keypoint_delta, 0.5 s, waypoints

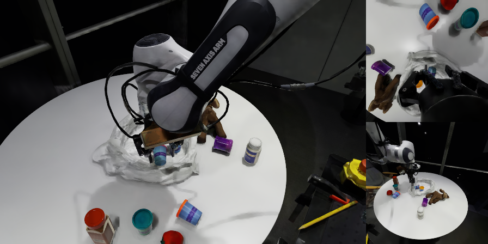R -63 518 446, -1 100 -1, -93 -1 -36, 63. Camera 608, 0 65 76, 100 0 0

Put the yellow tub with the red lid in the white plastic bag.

R578479363465500537538501463
